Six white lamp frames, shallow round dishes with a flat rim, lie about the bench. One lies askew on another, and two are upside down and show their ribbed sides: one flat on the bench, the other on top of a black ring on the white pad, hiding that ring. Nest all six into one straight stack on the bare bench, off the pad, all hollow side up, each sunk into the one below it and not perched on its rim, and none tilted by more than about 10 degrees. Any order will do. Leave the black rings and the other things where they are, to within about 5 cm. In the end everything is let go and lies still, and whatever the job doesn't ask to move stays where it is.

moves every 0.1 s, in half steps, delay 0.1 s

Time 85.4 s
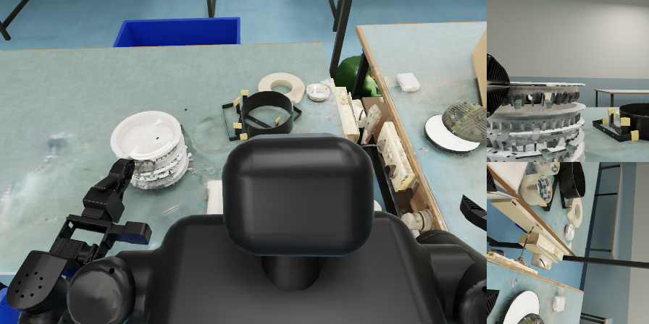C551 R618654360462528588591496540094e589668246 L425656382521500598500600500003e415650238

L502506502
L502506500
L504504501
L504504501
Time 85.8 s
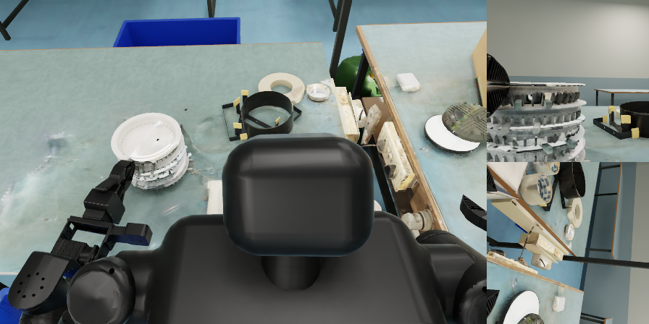C551 R618654360462528588591496540094e589668246 L425658382521500598500600500003e415650238

L502506502
L502508502
L504504503
L504504501
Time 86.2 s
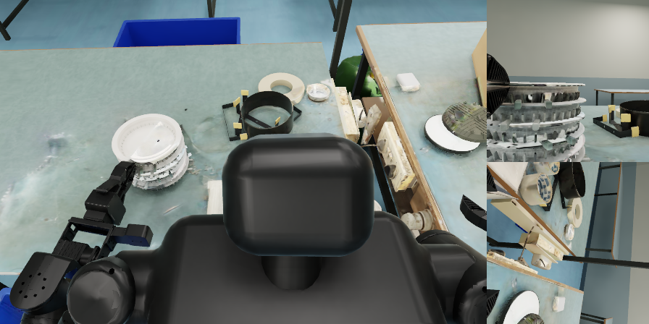C551 R618654360462528588591496540094e589668246 L425659383521500598500600500003e415650238

L502506500
L502508500
L502508502
L502510502
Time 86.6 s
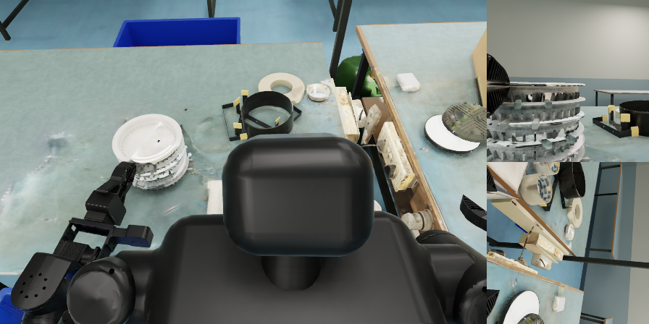C551 R618654360462528588591496540094e589668246 L425659382521499598500600501003e415651238

L502510502
L502512500
L500500500500500500497
hold
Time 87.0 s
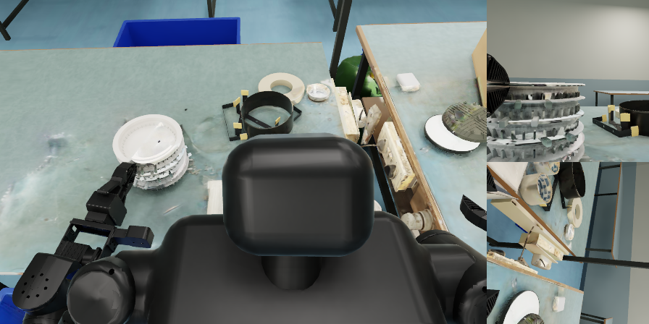C551 R618654360462528588591496540094e589668246 L425660383521499598500600501003e415651238

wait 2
L500500500500500500514
L500498500500500500513
L495476477500500500515
L490454452500500500509
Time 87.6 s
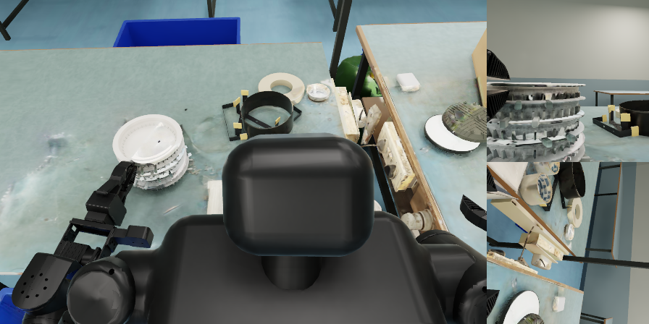C551 R618654360462528588591496540094e589668246 L425658382521499598500600501013e415650237

L490432454500500502512
L492418467500500502509
L498446484500500502506
L501484494
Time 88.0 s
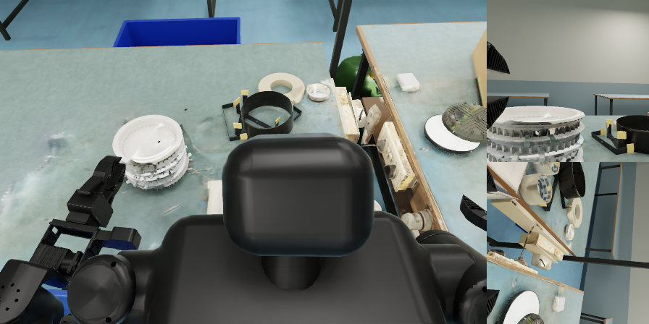C551 R618654360462528588591496540094e589668246 L424645374521498598501600502025e418643231

hold
hold
hold
hold
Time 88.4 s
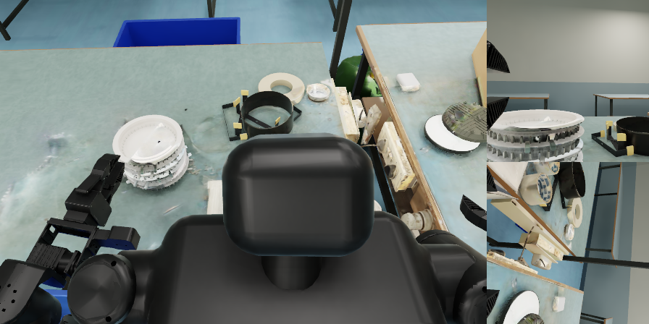C551 R618654360462528588591496540094e589668246 L424644374521498598500600502026e419642230

hold
hold
hold
hold
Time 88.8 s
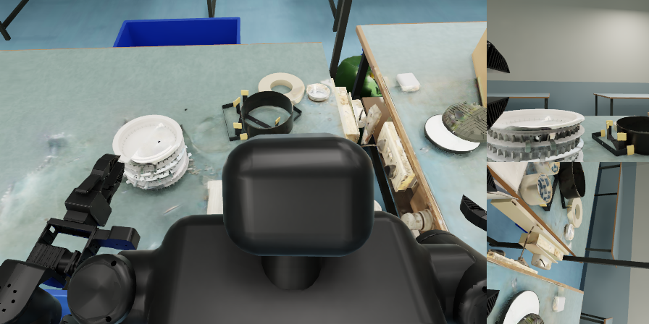C551 R618654360462528588591496540094e589668246 L424644374521499598500600501026e419642230

hold
hold
hold
hold
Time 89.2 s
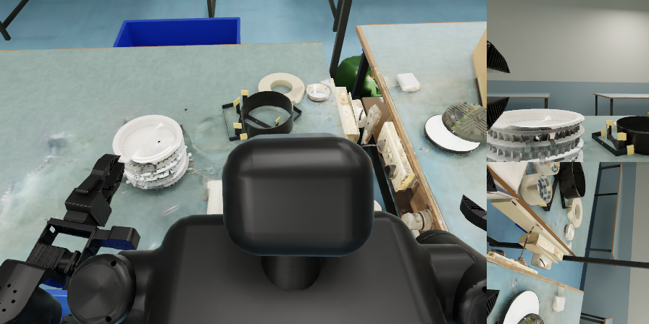C551 R618654360462528588591496540094e589668246 L424644374521499598500600501026e419642230

hold
hold
hold
hold
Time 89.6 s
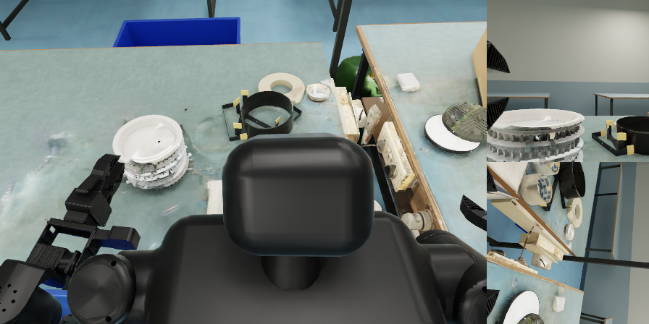C551 R618654360462528588591496540094e589668246 L424644374521499598500600501026e419642230

done
